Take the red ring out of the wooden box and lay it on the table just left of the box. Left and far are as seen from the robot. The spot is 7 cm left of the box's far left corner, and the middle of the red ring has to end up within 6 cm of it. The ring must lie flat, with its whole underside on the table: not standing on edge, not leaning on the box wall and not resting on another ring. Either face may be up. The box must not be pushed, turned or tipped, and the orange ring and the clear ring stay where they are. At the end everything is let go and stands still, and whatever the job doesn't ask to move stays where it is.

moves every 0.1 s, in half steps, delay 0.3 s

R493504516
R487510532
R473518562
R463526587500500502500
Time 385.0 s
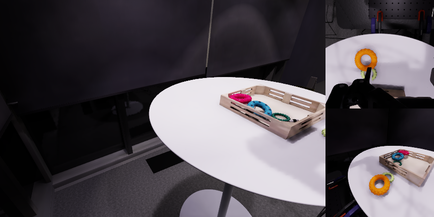C528 R633522315511599497412508453088e676454208

R452532618499502502493
R445536640497502503493
R439538658497504503489
R435542669495504503495
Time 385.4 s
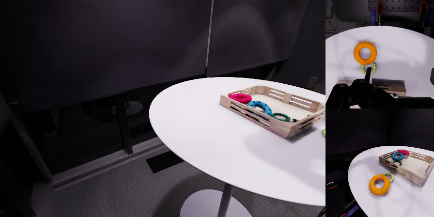C528 R629526323509600500412508453086e673449215

R433544676495504503490
R431546679495504503494
R429546679495504505488
R429548679495504505493
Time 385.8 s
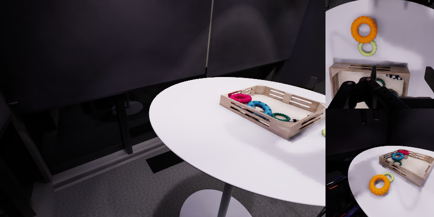C528 R620532344507600501412506453075e664441235

R429548677497502507488
R429550679497502507494
R429554677497500507489
R431556679497500507494
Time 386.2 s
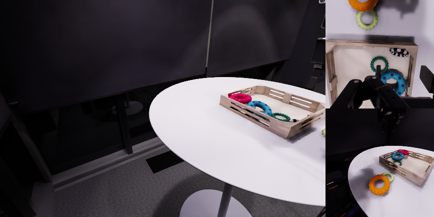C528 R610539367505600500411504454061e653439260

R433560676499498506495
R434560672499498506500
R440556656
R445550640
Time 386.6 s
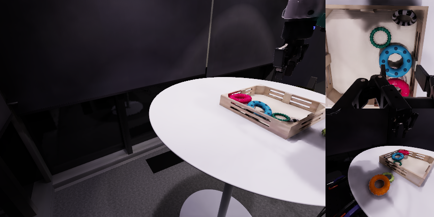C528 R600547389502600500411502455050e643445282

R457538613
R466528590
R477512559
R486500538
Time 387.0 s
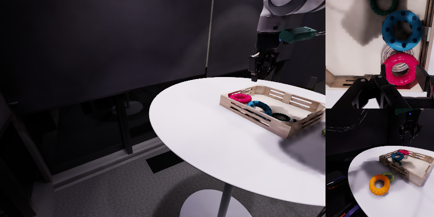C528 R593556408501600501411501455050e636455298

R493494522
R497490513
R498490509
R500492508
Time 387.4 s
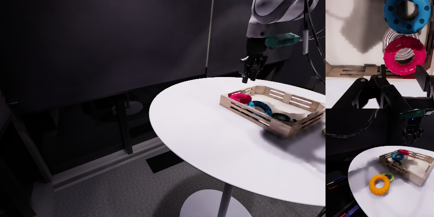C528 R590559414501600501411502455050e633461305

R500496508
R501500506
hold
hold
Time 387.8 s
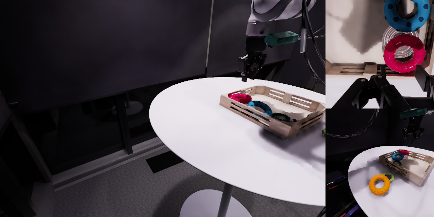C528 R590557415500600500411500454050e633462305

hold
hold
hold
hold
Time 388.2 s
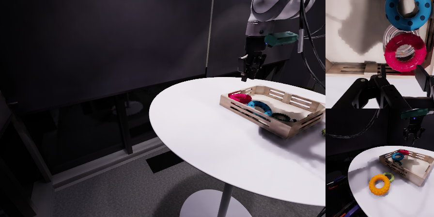C528 R590558415500600500411500454050e633462306

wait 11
R506518499
R510540500
R515572501
R515600505
R512606509
R509602512
R507578513
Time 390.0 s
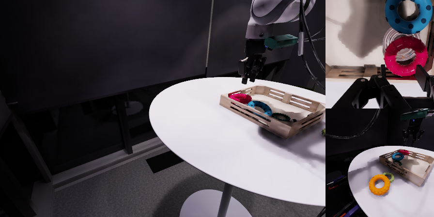C528 R591563414501600498411500454050e633464307

R505558511
R503544512
R503538512
R505530511
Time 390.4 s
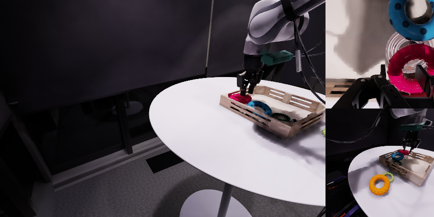C528 R592576414501600498411500455050e632467310

R504522509
R504518509505500503460
R504514509505500503460
R504514509505500503460
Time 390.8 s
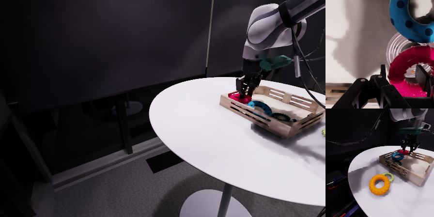C528 R592579414501600498411500454050e632468311

R504512507502500501463
R503512505502500501471
R505512503502500501471
R505512503500500500471
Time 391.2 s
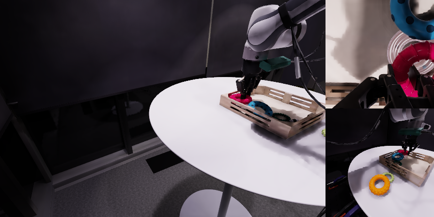C528 R592579415500600499411500455029e632468311

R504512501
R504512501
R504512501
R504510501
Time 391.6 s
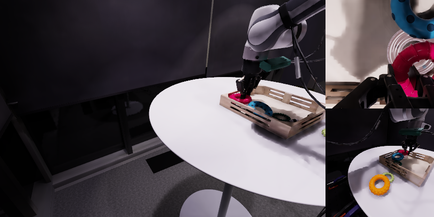C528 R592579415500600500411500455029e632468311

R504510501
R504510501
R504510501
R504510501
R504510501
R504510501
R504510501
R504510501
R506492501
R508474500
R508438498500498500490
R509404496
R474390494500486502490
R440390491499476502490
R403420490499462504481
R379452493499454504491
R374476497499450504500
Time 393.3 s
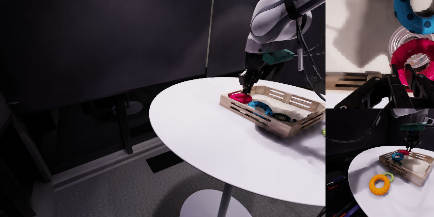C528 R591569416498600502413499450009e632466309

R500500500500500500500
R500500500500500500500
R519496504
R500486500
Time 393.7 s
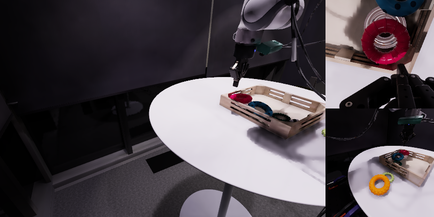C528 R575564414494600502425497434000e631465308

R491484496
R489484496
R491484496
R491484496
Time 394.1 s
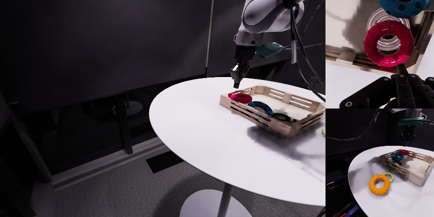C528 R578566415495600502423497436000e631466308

R491484496
R495486497
R498490499
R501496498
hold
R503502497
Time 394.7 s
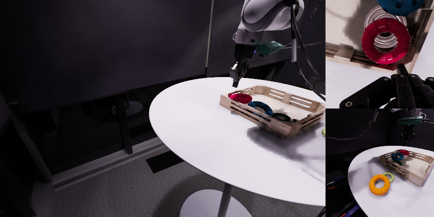C528 R577564415494600503424497435000e631465308

R503502497
R525504500497502497540
R544504504497502497540
R566506509497502495540
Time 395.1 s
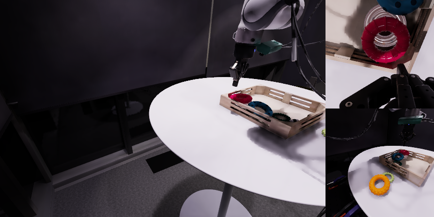C528 R577563415494600503424497435000e631465308

R581506512496500493538
R578522510496498491529
R572536508498496490520
R548556503498496492511
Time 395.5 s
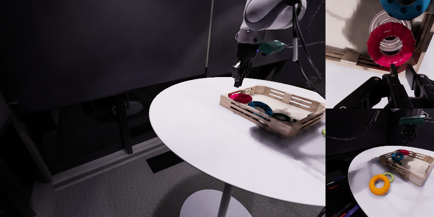C528 R583564416496600501422497437030e632465308

R527572502498496492500
R514572507501494496500
R507568513503494497500
R504554516505494497500
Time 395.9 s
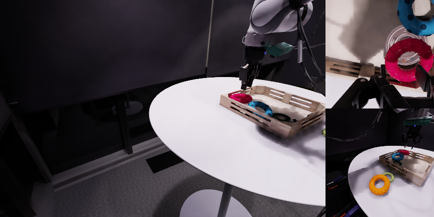C528 R592569415499600497422498438050e634466310

R504542516506496499500
R504534516506496499500
R504530516506496499500
R505524513506496499500
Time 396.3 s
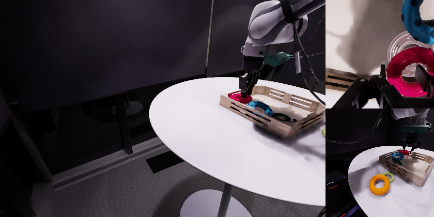C528 R592577415500600497422498437050e633468312

R505518513506496499500
R505514513504496499500
R505512513504496499500
R506510515504496499500
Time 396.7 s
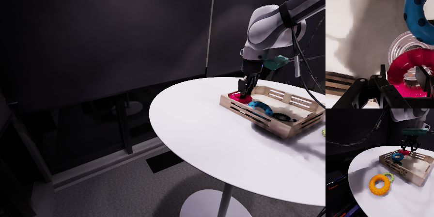C528 R592580415500600497422498437050e633469312

R505510513504496499500
R504508509
R501504506
hold
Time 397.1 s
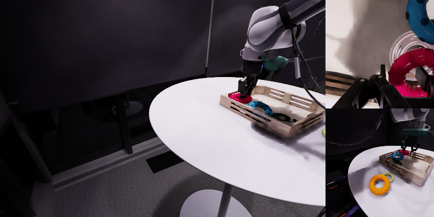C528 R592580416500600498423499436050e633469313

hold
hold
hold
R497496505
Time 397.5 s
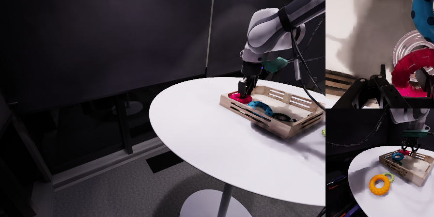C528 R592581416500600499423499436050e633470313

R496494507
R496496507500500500460
R497496505500500500460
R497498503500500498460
R497500503500500498462
R496500501500500498469
R496500501498502500469
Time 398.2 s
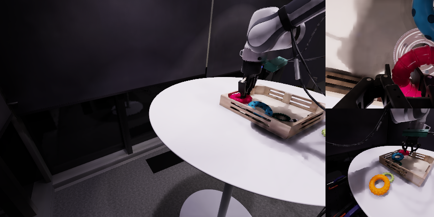C528 R592581417500600499424500436031e633470313

R496500499498502500469
hold
hold
hold
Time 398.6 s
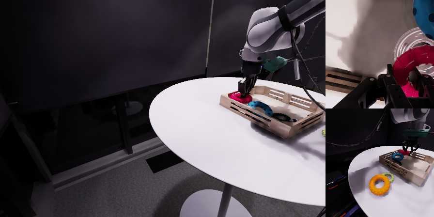C528 R592581417500600500424500435031e633470313

hold
hold
hold
hold
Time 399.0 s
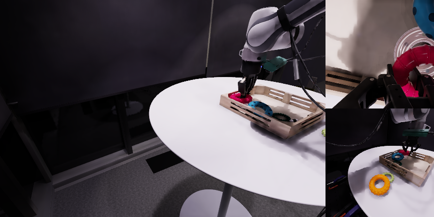C528 R592581417500600499424500435031e633470313

hold
R501482498
R503466497
R503434497
R505404495
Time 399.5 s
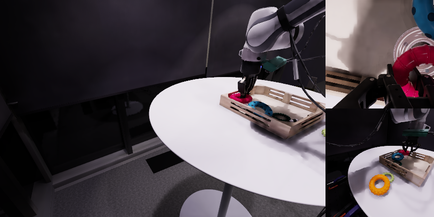C528 R592581417500600499423500436031e633470313

R473398492502494501490
R444404489505488503490
R410438484505480505490
R390470485507474504490
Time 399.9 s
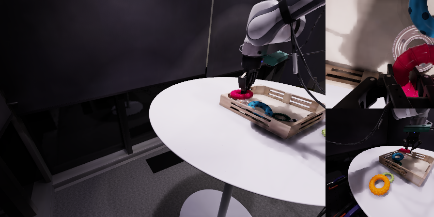C528 R591571418501600499423500436030e632469312

R382492489507470504490
R384502496509466504490
R386512506511466504490
R388522514511466504490
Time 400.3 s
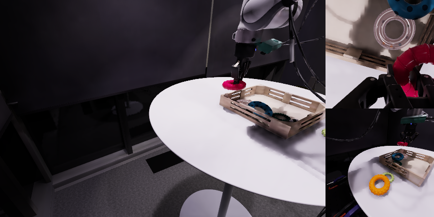C528 R575563415497600502429499429030e629468310

R408552520511470504490
R427580523511474504490
R458596524511482502490
R481598525509488502490
